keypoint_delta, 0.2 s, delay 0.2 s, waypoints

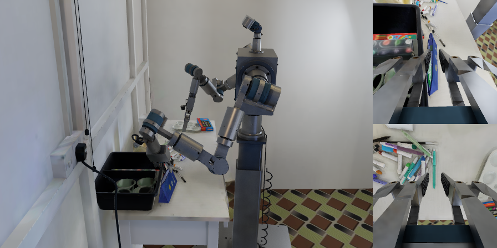R -12 793 2091, -22 98 1, 4 0 100, 30. L -84 761 1486, 17 75 64, 98 -9 -16, 19. Camera 880, 0 34 94, 100 0 0

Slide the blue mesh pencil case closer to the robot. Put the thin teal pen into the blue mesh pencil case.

R501501500499499504498499495 L501508500495500502504499501
